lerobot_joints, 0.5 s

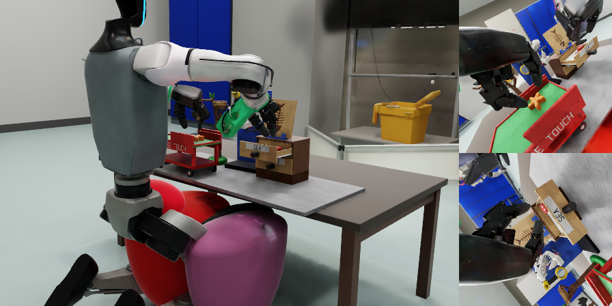R joints -60 -66 81 -10 -50 6 -6, 351 -138 161, 59 -31 -74, 30 94 -15, 29, tips 4 66 133, 1 105 126, -42 41 60. L joints -48 78 -70 -23 29 5 4, 290 128 161, 32 12 -94, -41 91 -2, 39, tips 3 -61 131, -1 -109 127, -42 -40 59. Camera -521 -933 352, 66 72 -20, 74 -67 0
{"right_j1.pos": -60.2, "right_j2.pos": -66.3, "right_j3.pos": 81.3, "right_j4.pos": -10.2, "right_j5.pos": -49.8, "right_j6.pos": 6.0, "right_j7.pos": -5.6, "right_grip.pos": 31, "right_thumb_x.pos": 3.5, "right_thumb_y.pos": 66.3, "right_thumb_z.pos": 132.9, "right_index_x.pos": 1.3, "right_index_y.pos": 105.1, "right_index_z.pos": 125.7, "right_middle_x.pos": -42.2, "right_middle_y.pos": 41.3, "right_middle_z.pos": 59.7, "left_j1.pos": -48.2, "left_j2.pos": 78.2, "left_j3.pos": -70.2, "left_j4.pos": -23.3, "left_j5.pos": 29.0, "left_j6.pos": 4.7, "left_j7.pos": 4.2, "left_grip.pos": 42, "left_thumb_x.pos": 2.6, "left_thumb_y.pos": -61.2, "left_thumb_z.pos": 131.1, "left_index_x.pos": -1.0, "left_index_y.pos": -109.1, "left_index_z.pos": 126.8, "left_middle_x.pos": -42.3, "left_middle_y.pos": -40.4, "left_middle_z.pos": 59.0}

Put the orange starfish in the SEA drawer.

{"right_j1.pos": -60.6, "right_j2.pos": -66.5, "right_j3.pos": 80.7, "right_j4.pos": -10.1, "right_j5.pos": -49.2, "right_j6.pos": 5.8, "right_j7.pos": -5.6, "right_grip.pos": 39, "right_thumb_x.pos": 3.7, "right_thumb_y.pos": 67.0, "right_thumb_z.pos": 132.7, "right_index_x.pos": 1.6, "right_index_y.pos": 104.4, "right_index_z.pos": 125.5, "right_middle_x.pos": -42.2, "right_middle_y.pos": 41.3, "right_middle_z.pos": 59.7, "left_j1.pos": -48.2, "left_j2.pos": 78.2, "left_j3.pos": -70.2, "left_j4.pos": -23.3, "left_j5.pos": 29.0, "left_j6.pos": 4.7, "left_j7.pos": 4.2, "left_grip.pos": 47, "left_thumb_x.pos": 2.6, "left_thumb_y.pos": -61.3, "left_thumb_z.pos": 131.1, "left_index_x.pos": -0.9, "left_index_y.pos": -108.6, "left_index_z.pos": 126.7, "left_middle_x.pos": -42.3, "left_middle_y.pos": -40.4, "left_middle_z.pos": 59.0}
